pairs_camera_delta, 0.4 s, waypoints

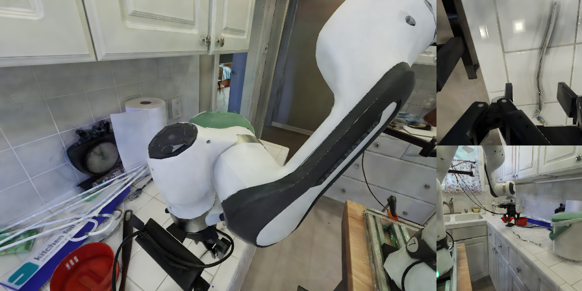R -29 252 461, 9 76 64, -80 -33 50, 50. Camera 532, 7 -86 -51

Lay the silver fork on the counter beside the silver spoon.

position x=-26 y=+32 z=+16 rotation rx=+2.2 ry=+4.9 rz=+2.4 grip=-1
